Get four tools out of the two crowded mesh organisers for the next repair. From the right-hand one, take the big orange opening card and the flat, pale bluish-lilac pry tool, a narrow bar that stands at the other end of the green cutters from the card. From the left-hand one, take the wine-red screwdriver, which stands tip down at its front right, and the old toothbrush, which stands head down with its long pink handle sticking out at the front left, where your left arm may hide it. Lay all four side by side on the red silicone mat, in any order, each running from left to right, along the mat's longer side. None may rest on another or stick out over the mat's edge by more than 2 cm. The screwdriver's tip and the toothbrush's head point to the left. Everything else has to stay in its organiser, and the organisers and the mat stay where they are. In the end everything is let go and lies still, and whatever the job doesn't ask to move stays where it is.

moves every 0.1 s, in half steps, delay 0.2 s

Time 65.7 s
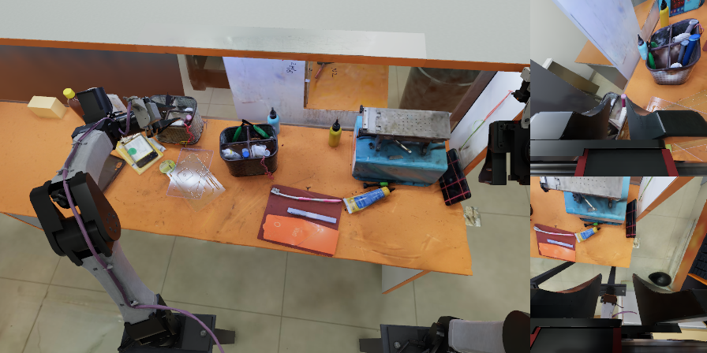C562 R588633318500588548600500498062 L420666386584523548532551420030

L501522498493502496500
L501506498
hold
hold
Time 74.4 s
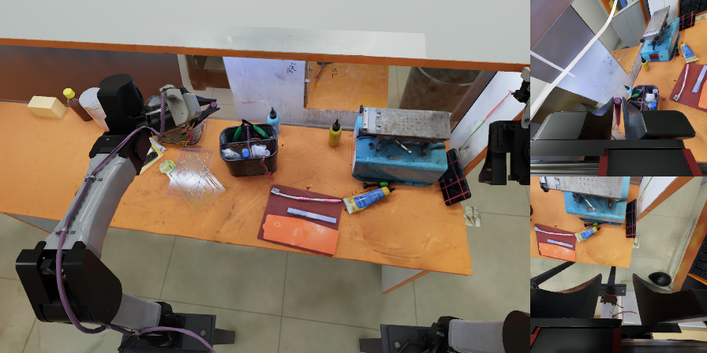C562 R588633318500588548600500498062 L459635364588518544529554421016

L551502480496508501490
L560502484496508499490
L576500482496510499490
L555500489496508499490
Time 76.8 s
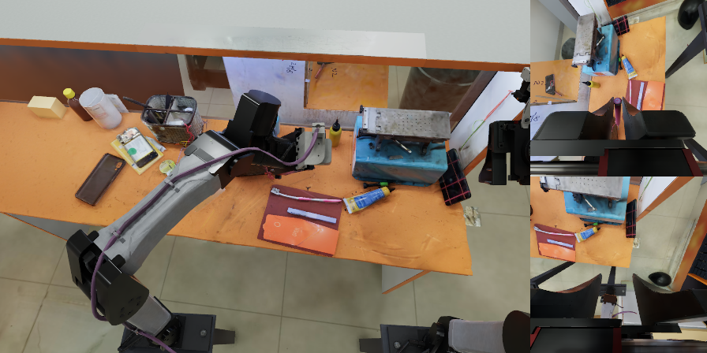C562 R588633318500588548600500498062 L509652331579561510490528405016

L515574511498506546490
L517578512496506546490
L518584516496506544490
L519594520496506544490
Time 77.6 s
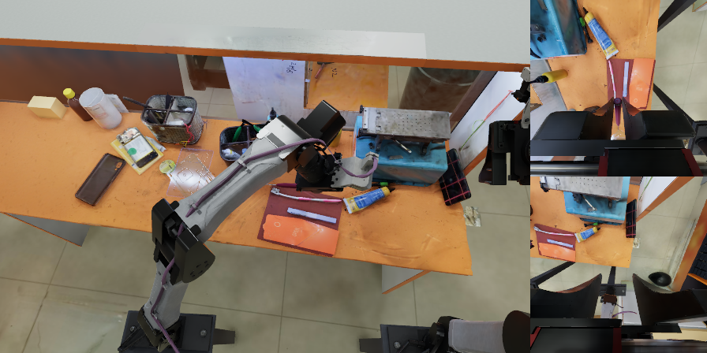C562 R588633318500588548600500498062 L513675328539592496476506403016

L518596516498502527490
L517608512496502526490
L511604510495500524490
L506586509496500517490
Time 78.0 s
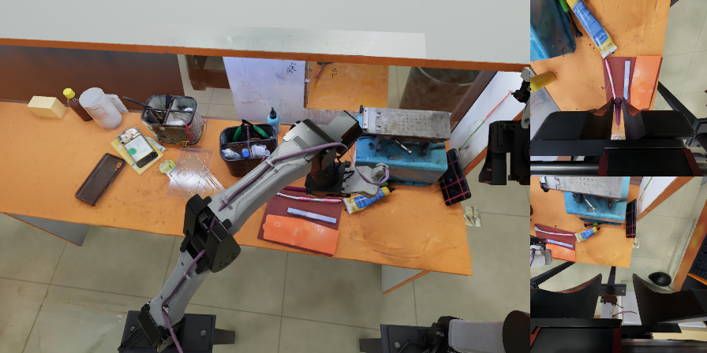C562 R588633318500588548600500498062 L516687330527596494474501403016

L504572509498498511490
L504562507499498506490
L503560503
L495562495496500509490
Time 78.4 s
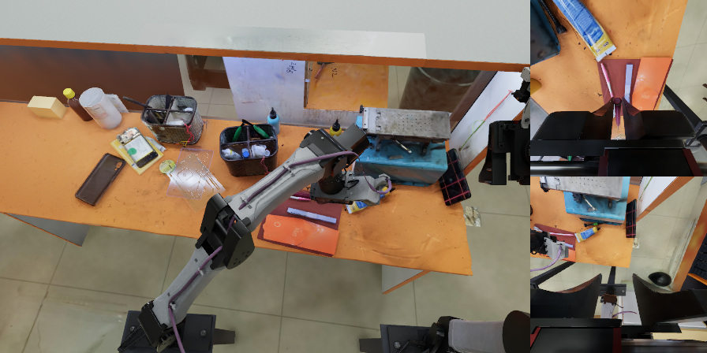C562 R588633318500588548600500498062 L517695332522597495475501403016

L495554495496500507490
L500548498
L497548497495500505490
L497548497495500505490
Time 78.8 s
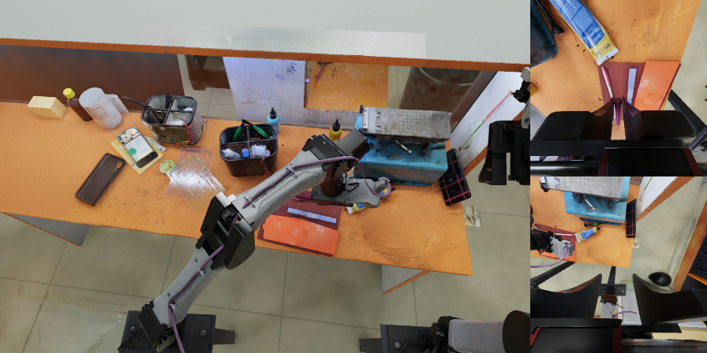C562 R588633318500588548600500498062 L517700331520598495475500403016

L497552497495500505490
L495550497495500505490
L495546495495500505490
L495540495495500505490
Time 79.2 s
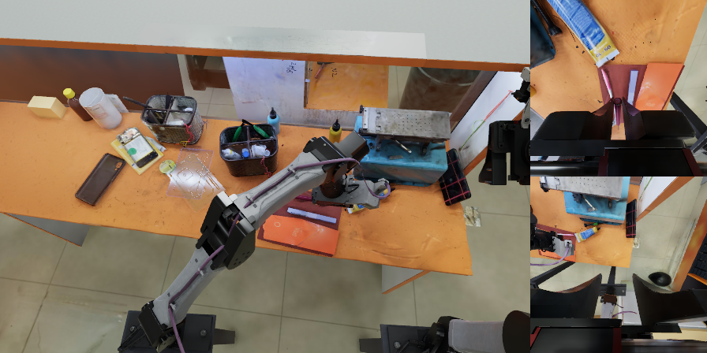C562 R588633318500588548600500498062 L517702331520598495475500403016

L495536497495500505490
L497532497
L497532497
L497532497
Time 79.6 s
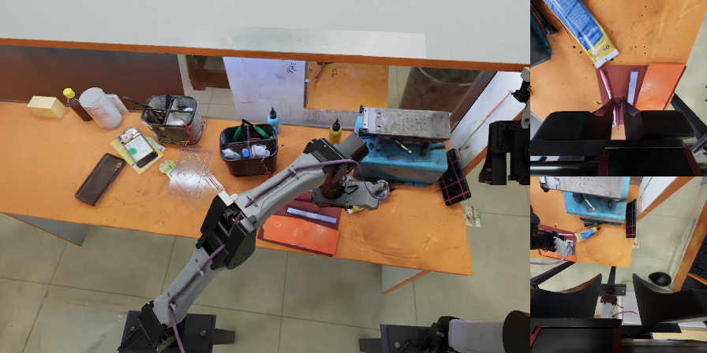C562 R588633318500588548600500498062 L517703331520598494475500403016

L497526497
L497516497
L500508498
hold
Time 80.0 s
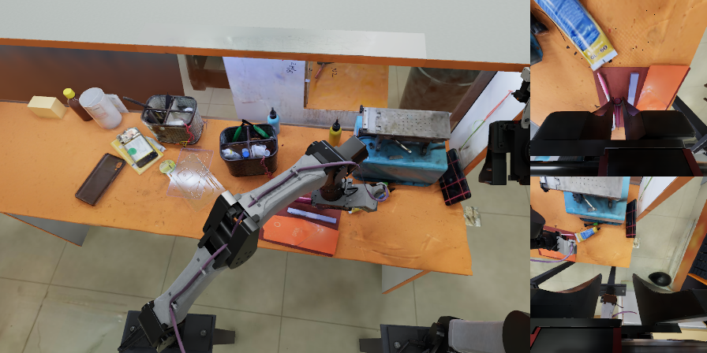C562 R588633318500588548600500498062 L517707331518598493475497403016

hold
L499504496
L498508492
L498504492
L499494496
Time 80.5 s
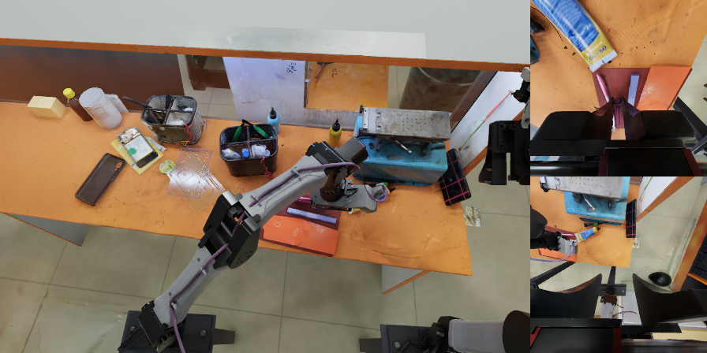C562 R588633318500588548600500498062 L517709331518598492475497403016

L501490498501500498514
L501488498501500498508
L500488498501500498506
L501488504
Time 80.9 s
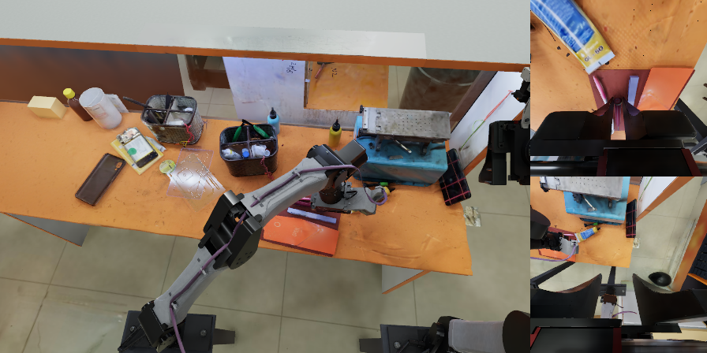C562 R588633318500588548600500498062 L516709330517598492476496403025

L500490502
L500490502
L500490502
L500478502
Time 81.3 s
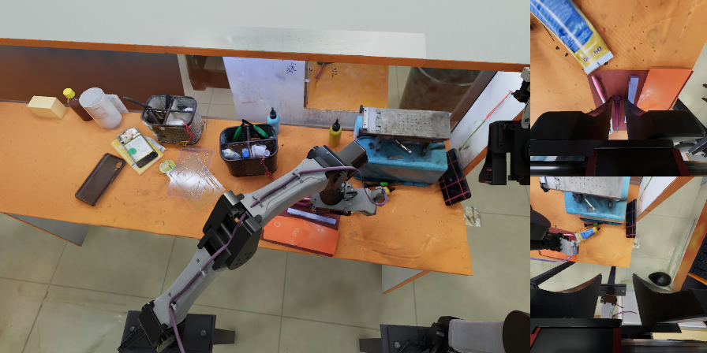C562 R588633318500588548600500498062 L516709330517598493476497403023

L502466501
L502450501
L507432504
L500414510504494493500
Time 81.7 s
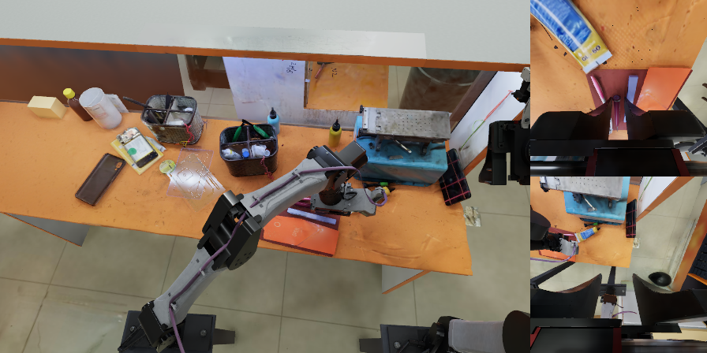C562 R588633318500588548600500498062 L515708329515598492475495403023

L486404510504488493500
L450398506504474491511
L422382508507460488511
L407390507507454488522
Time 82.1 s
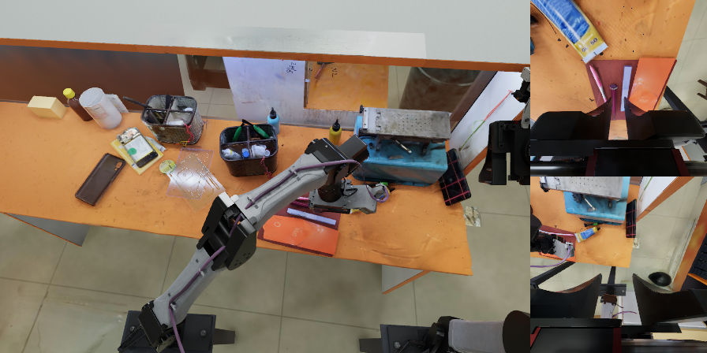C562 R588633318500588548600500498062 L513699327514599491477494403028

L413412504506454490516
L421440496503458495509
L441466495500468500500
L442464497501468498515
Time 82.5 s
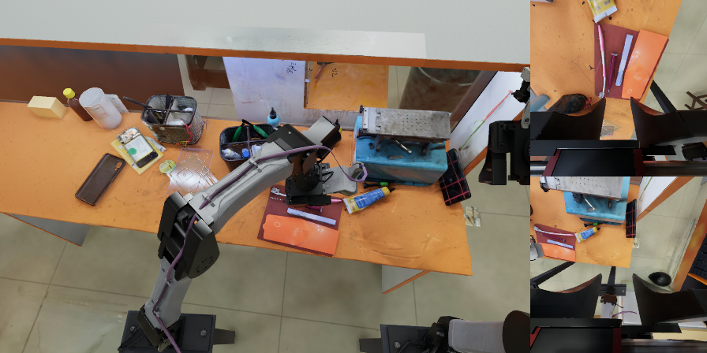C562 R588633318500588548600500498062 L498684328521598498498498400049

L434456499505466497515
L419446498507462496508
L439448502509468496500
L438452500507468496506
